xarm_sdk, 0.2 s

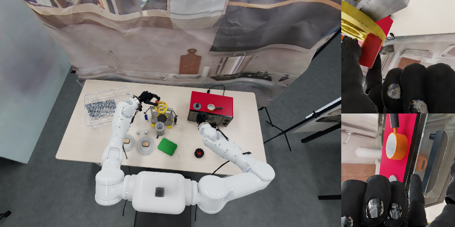R 504 -272 210, 31 -56 -77, -87 -48 -1, 51, tips -22 -122 197, -14 -193 196, -4 -127 90, 6 -125 86, 10 -127 69. L 584 86 261, -21 -80 -57, 97 -25 0, 16, tips -19 145 188, -16 163 178, -11 134 94, -1 132 79, 10 126 67. Camera -47 -36 1305, 46 2 -89, 7 -100 1
right.set_servo_cartesian([503.7, -272.1, 210.4, -179.6, -40.0, -61.3])
right.set_gripper_position(488)
right.move_thumb(-22.1, -121.8, 197.3)
right.move_index(-14.2, -193.2, 195.7)
right.move_middle(-3.9, -127.0, 90.1)
right.move_ring(6.4, -125.3, 85.7)
right.move_little(10.3, -126.5, 69.2)
left.set_servo_cartesian([583.7, 86.0, 260.6, 179.8, 55.3, 75.2])
left.set_gripper_position(151)
left.move_thumb(-19.4, 145.3, 187.8)
left.move_index(-15.7, 163.2, 177.7)
left.move_middle(-11.0, 134.0, 94.5)
left.move_ring(-1.4, 131.9, 79.5)
left.move_little(9.9, 125.7, 67.1)

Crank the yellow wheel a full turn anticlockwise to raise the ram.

right.set_servo_cartesian([502.9, -273.9, 208.8, -179.9, -39.9, -61.2])
right.set_gripper_position(475)
right.move_thumb(-22.1, -121.7, 197.3)
right.move_little(10.4, -126.5, 69.2)
left.set_servo_cartesian([563.7, 92.4, 258.6, 180.2, 55.2, 75.5])
left.set_gripper_position(0)
left.move_thumb(-19.6, 145.3, 187.8)
left.move_index(-15.9, 163.5, 177.9)
